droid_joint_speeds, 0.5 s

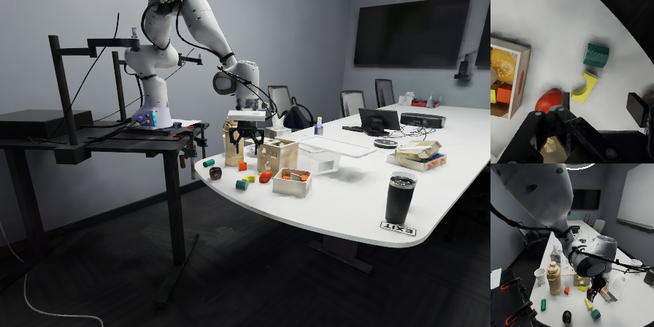R joints -45 36 12 -118 -17 153 -110, 489 -311 149, -1 -2 -100, -100 2 1, 69. Camera 612 -1441 490, -11 94 -32, 99 11 0

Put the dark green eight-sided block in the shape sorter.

[0.00, 0.19, -0.10, 0.07, 0.01, 0.13, 0.14, 0.20]
